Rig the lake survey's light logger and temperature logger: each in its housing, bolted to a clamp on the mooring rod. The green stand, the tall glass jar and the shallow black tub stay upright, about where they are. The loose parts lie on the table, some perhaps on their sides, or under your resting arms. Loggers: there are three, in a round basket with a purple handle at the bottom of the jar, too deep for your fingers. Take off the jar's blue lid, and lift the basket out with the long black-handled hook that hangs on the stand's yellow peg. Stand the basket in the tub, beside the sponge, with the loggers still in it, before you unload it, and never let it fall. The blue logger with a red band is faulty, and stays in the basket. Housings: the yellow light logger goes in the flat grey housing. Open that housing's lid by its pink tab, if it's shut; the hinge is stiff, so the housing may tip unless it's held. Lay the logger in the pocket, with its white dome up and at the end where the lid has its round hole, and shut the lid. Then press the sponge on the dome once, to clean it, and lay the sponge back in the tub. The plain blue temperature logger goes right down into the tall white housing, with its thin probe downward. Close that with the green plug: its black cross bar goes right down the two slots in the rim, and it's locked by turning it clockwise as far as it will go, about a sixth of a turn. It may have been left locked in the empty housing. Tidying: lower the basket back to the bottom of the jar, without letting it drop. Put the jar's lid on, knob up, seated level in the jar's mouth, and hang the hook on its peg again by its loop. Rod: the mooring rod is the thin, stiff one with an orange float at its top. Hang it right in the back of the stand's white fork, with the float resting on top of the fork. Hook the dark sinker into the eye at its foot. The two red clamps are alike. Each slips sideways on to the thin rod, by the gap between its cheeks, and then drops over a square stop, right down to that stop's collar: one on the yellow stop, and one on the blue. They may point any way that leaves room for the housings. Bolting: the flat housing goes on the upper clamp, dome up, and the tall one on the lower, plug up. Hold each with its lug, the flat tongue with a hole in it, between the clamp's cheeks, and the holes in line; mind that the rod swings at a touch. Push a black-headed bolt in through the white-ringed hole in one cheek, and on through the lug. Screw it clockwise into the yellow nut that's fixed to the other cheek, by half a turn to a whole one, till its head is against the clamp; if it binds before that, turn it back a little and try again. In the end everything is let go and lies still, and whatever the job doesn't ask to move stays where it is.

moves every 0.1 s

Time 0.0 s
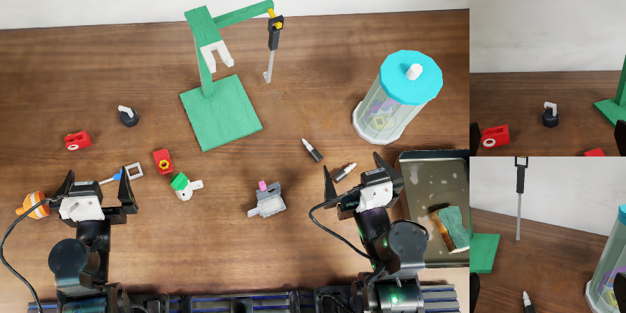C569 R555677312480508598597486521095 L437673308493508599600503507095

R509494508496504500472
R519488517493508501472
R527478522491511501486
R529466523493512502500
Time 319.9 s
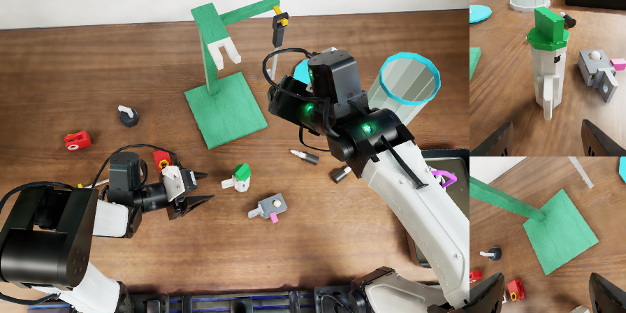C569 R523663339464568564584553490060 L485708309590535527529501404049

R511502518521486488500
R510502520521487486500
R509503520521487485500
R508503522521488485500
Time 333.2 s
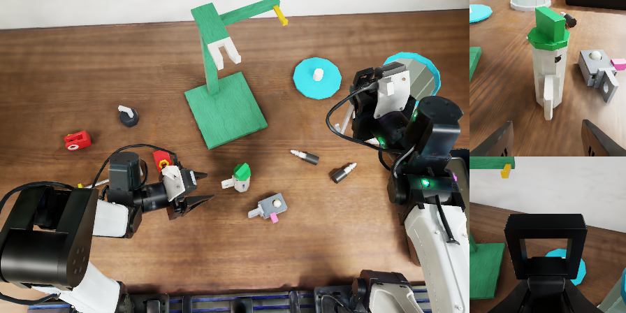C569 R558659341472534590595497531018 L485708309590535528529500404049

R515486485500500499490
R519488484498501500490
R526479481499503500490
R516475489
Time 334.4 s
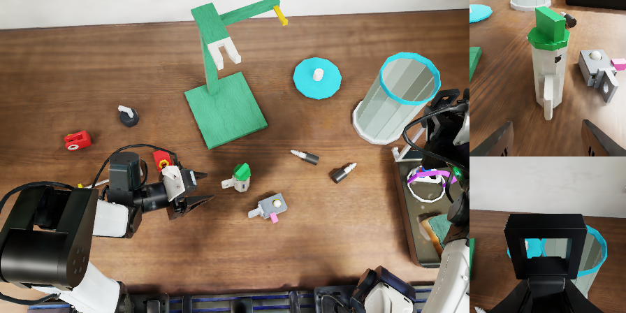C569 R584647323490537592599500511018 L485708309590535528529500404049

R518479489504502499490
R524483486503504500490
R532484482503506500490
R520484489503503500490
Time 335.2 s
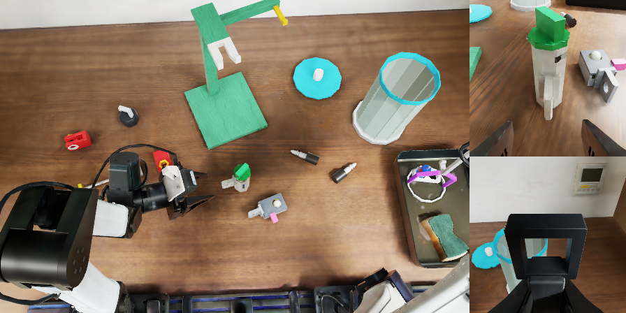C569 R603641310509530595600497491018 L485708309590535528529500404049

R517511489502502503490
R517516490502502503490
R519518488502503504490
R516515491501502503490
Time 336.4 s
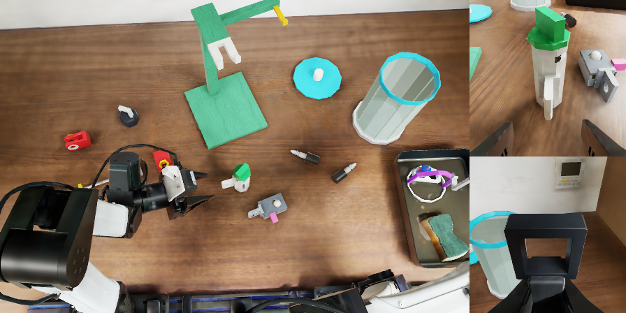C569 R610651304516527595599497485018 L485708309590535528529500404049

R501511502499499503490
R501509502500499503490
R502505502
R501505502500499503490
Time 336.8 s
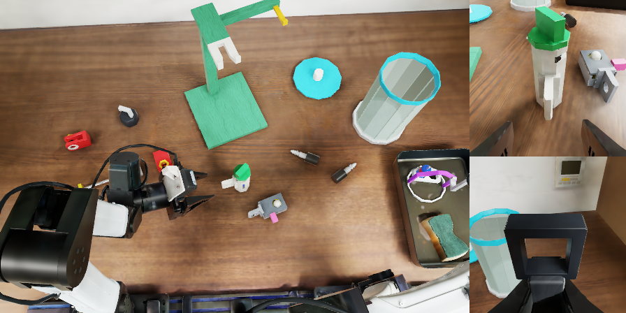C569 R611652304516527595599497485018 L485708309590535528529500404049

R501505502499499504490
R501505502499499504490
R501504501499499504490
R501503501
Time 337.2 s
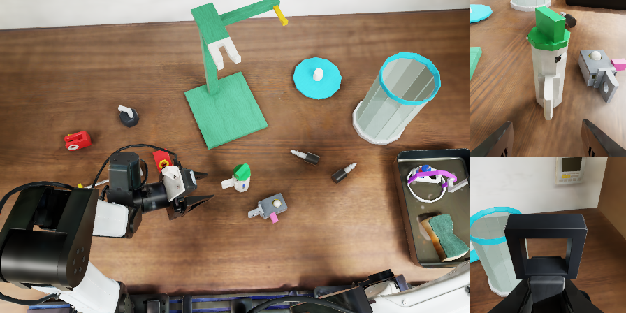C569 R611653304515528595599500485018 L485708309590535528529500404049

hold
R500498501
R500497500
R500497500
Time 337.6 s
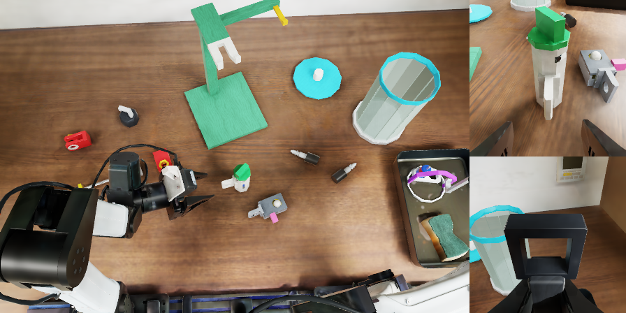C569 R611654304514528595599501485018 L485708309590535528529500404049

R500496500
R501496500
R501496500
R501496500
R500497500
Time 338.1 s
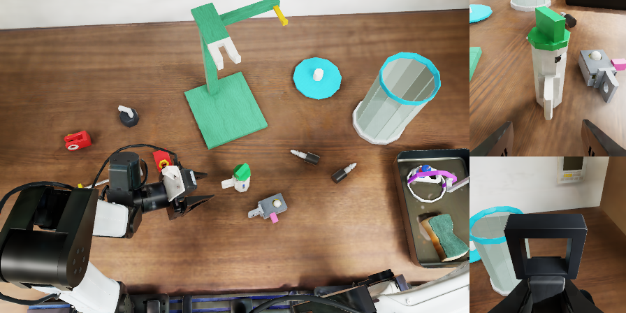C569 R611653304514528595599501486018 L485708309590535528529500404049

hold
hold
R499507500
R499514500500500502490
R499521500
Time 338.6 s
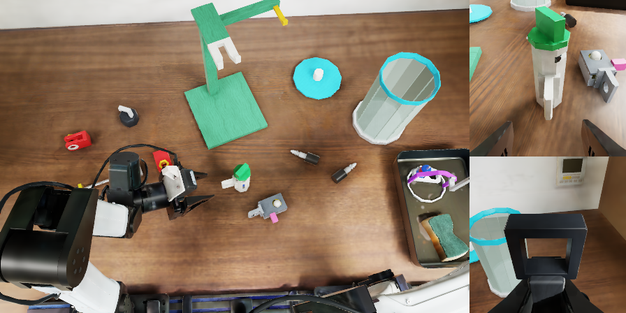C569 R611653304514527595599499486018 L485708309590535528529500404049

R497528499499500504490
R497524499499500504490
R497521499
R498520500
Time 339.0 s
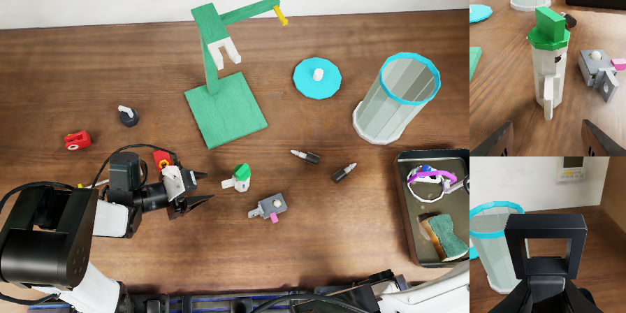C569 R611657304514528595599500486018 L485708309590535528529500404049

R497522499
R497519499499501503490
R498519499
R499518500500501501490
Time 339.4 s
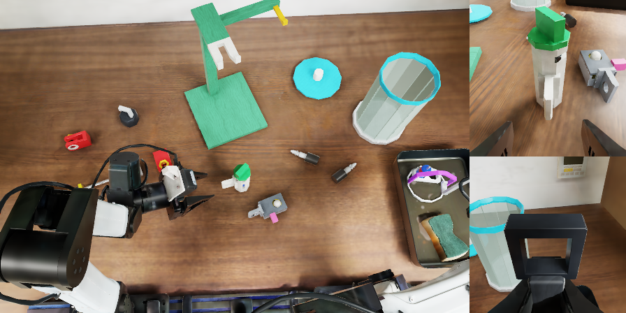C569 R611660304514527595599499486018 L485708309590535528529500404049

R499520499
R498519499
R497516499499501503490
R498513499
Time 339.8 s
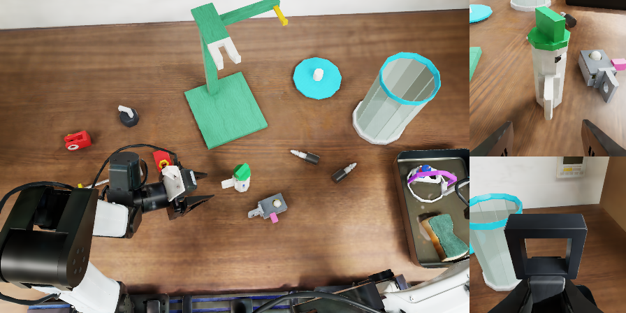C569 R611662304514527595599498486018 L485708309590535528529500404049

R498512499
R498512499
R498512499
R498509499
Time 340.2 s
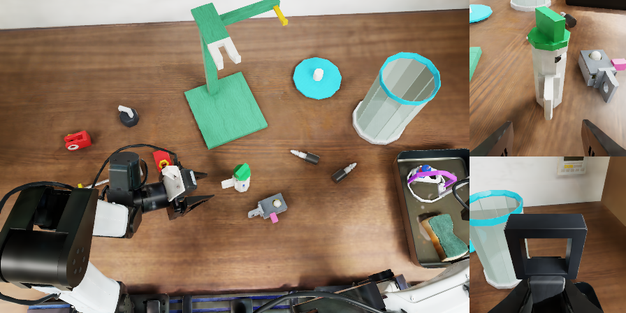C569 R611664304514527595599499486018 L485708309590535528529500404049

R499505499
R500502500
hold
hold
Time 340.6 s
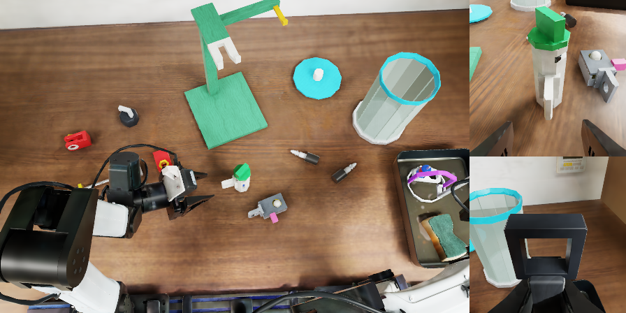C569 R611665304515528595599500485018 L485708309590535528529500404049

hold
hold
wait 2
R499501502
R498501504500499501490
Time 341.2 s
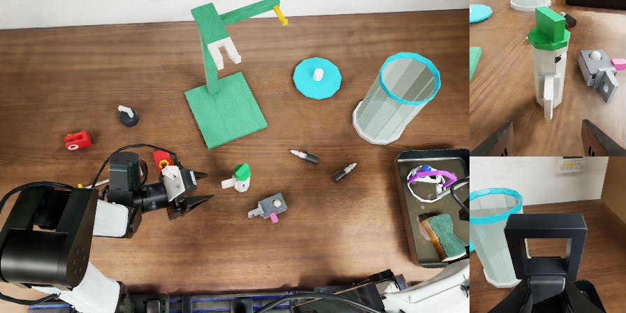C569 R611665305514528595599500485018 L485708309590535528529500404049

R499501505
R500501505
R502502506
R502504508
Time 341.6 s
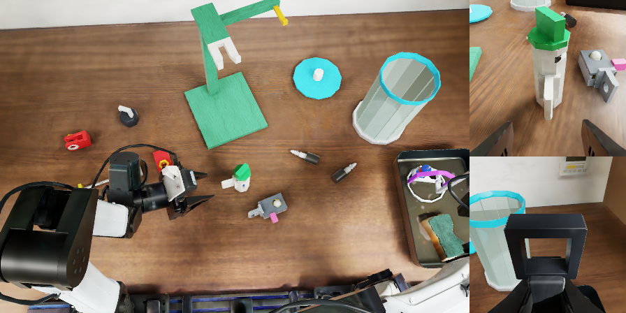C569 R610664307513527595599499487018 L485708309590535528529500404049

R503505509499501503490
R504506509498501504490
R505505509498502504490
R505504509499502502490
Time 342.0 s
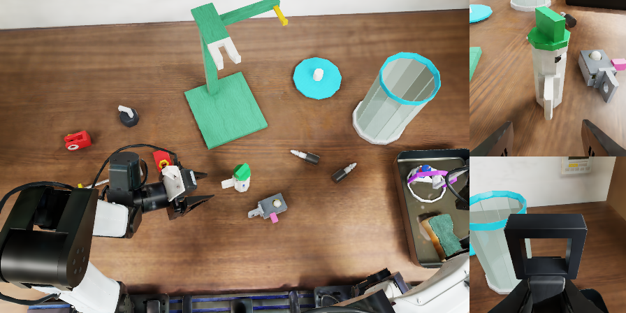C569 R610665310512528595599500487018 L485708309590535528529500404049

R505502507
R505503506
R505503506
R505502507500501501490
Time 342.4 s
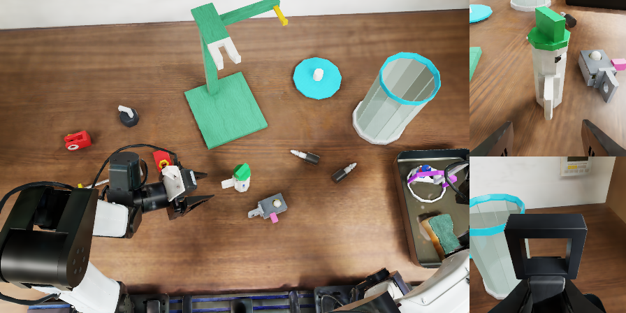C569 R611665312513527595599499487018 L485708309590535528529500404049

R505501505
R504502502
R503504500
R503504500
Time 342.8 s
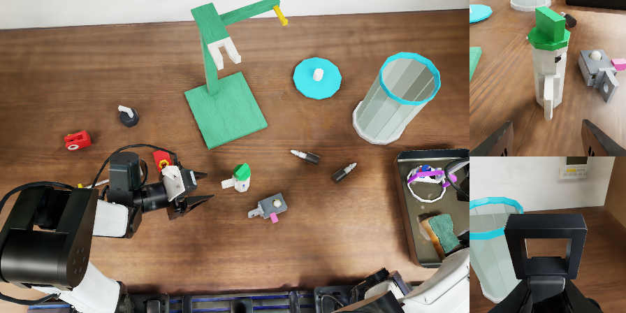C569 R611664313514526596599499486018 L485708309590535528529500404049

R503504500
R503504500
R502502500
hold
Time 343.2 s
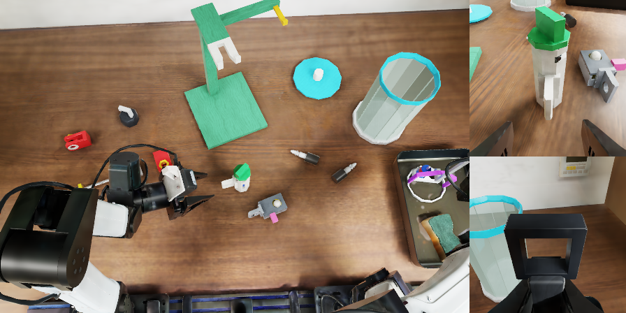C569 R612665313513527595599500486018 L485708309590535528529500404049

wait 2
R501499500
R502498500
R502492500
R502486500500500498490
R502479501501500497490
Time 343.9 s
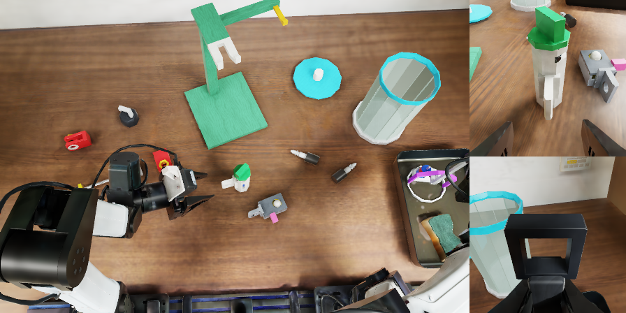C569 R611666313513529595599503486018 L485708309590535528529500404049

R504473501502500495490
R503472501502500495490
R502472500502500495490
R502472500502500495490
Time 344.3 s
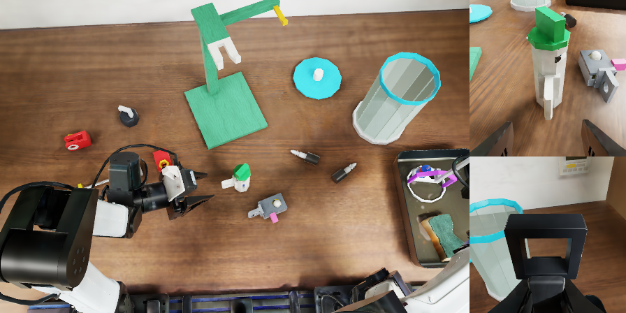C569 R612662313513530595599503486018 L485708309590535528529500404049

R502472500502500495490
R501471500502500495490
R501470500503500494490
R501461500504499492490
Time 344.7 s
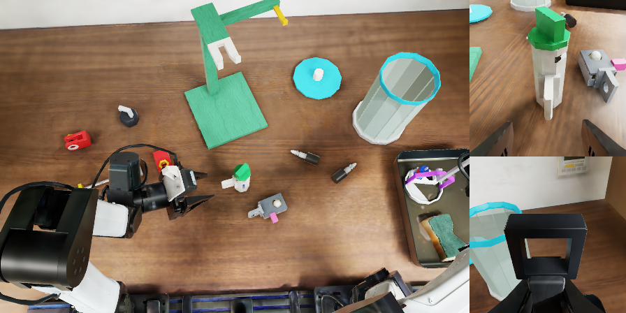C569 R612660313513531594599505485018 L485708309590535528529500404049

R501452500505499492490
R500449499504499493490
R498451499503498495490
R498462499503498495490
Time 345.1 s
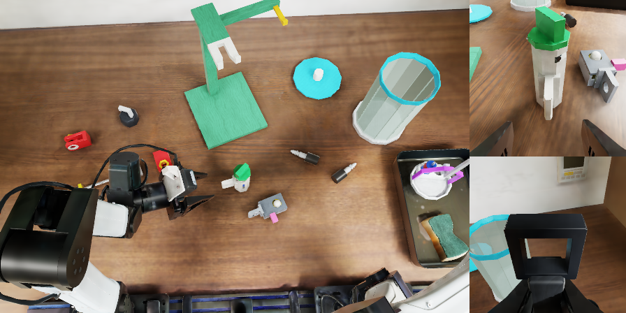C569 R612651313513531594599505484018 L485708309590535528529500404049

R499471500504498494490
R499479500503498494490
R498481500503498494490
R498481500503498494490
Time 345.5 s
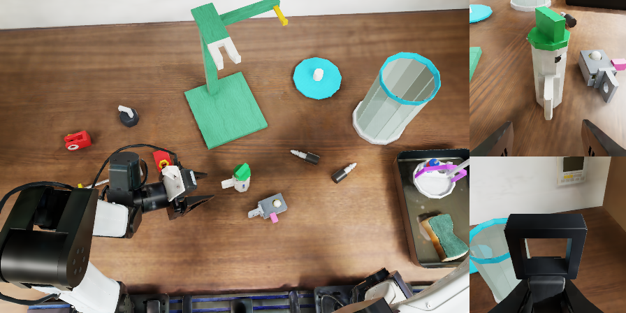C569 R612649313513531594599505484018 L485708309590535528529500404049

R499480500503498494490
R498483500503498495490
R498488500502498496490
R498494500
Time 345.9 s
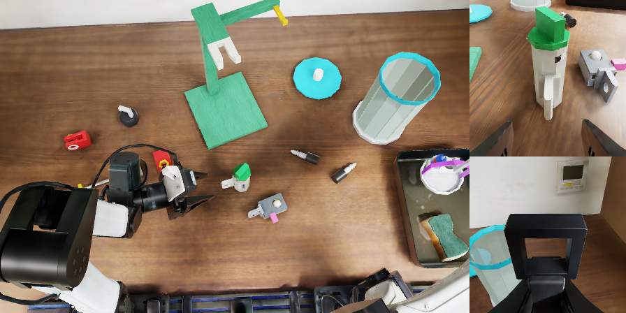C569 R612645313514529595599501485018 L485708309590535528529500404049

R498496500
R498498500
hold
hold
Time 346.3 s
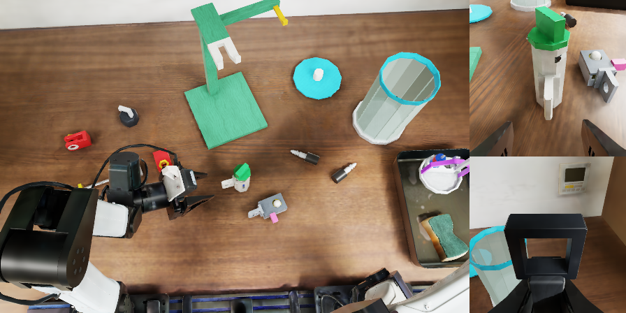C569 R612645313513528595599501487018 L485708309590535528529500404049

hold
hold
hold
hold
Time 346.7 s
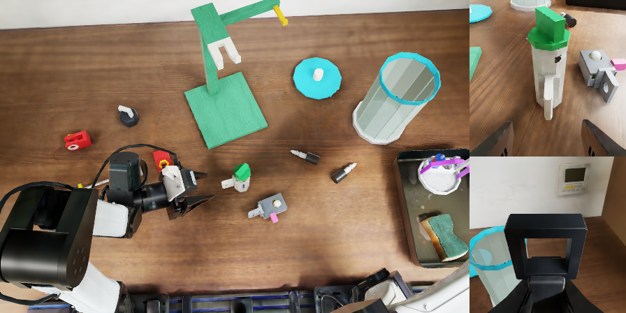C569 R612645313513528595599500487018 L485708309590535528529500404049

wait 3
R499488502
R497477505
R496460508501502499490
R495454512
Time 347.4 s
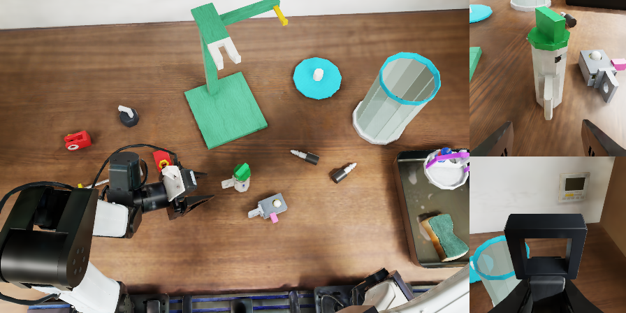C569 R610635314513527595599498487018 L485708309590535528529500404049

R495452514500502502490
R496455516499503504490
R497457519499503504490
R496458522499503503490
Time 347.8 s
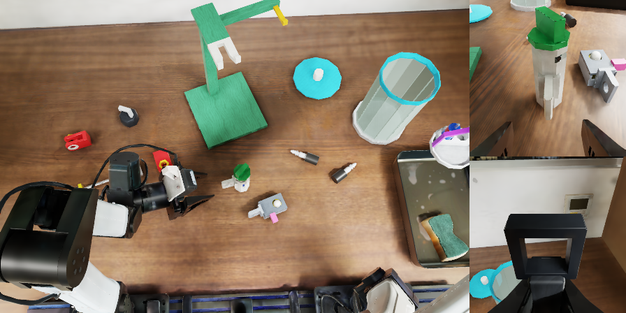C569 R605617318512526596599498488018 L485708309590535528529500404049

R496460526499502503490
R495462529499501503490
R494467534499501503490
R493470537498501503490
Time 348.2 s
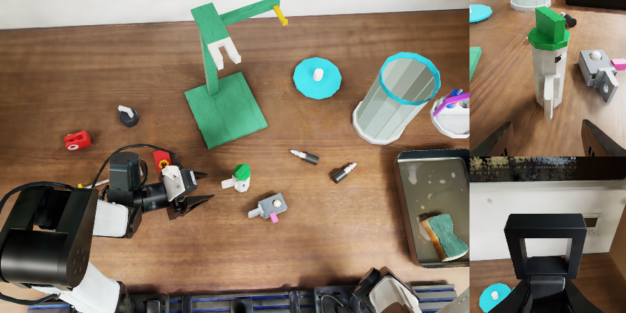C569 R600601328507526596600498493018 L485708309590535528529500404049

R494478539498501504490
R496483540498501503490
R499491534498502503490
R498497537498501502490
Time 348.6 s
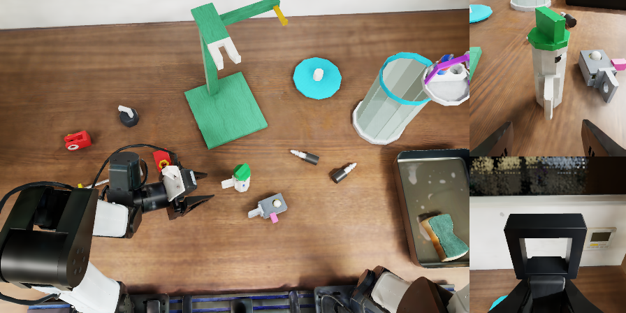C569 R595593339503526597600498498018 L485708309590535528529500404049

R495500541498500502490
R495503538498499502490
R497513535497499503490
R498519529498498502490
